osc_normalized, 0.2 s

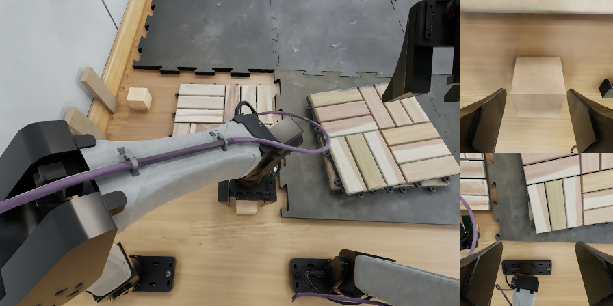R 267 -271 310, 46 0 -89, 0 -100 0, 87. L 160 -29 37, 0 0 -100, 0 -100 0, 72. Camera 58 3 560, 40 1 -92, 1 -100 -1

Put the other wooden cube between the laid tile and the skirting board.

[0.000, 0.000, 0.000, 0.000, 0.000, 0.000, -1.00, 0.002, -0.002, -0.003, 0.000, 0.000, 0.000, 0.24]
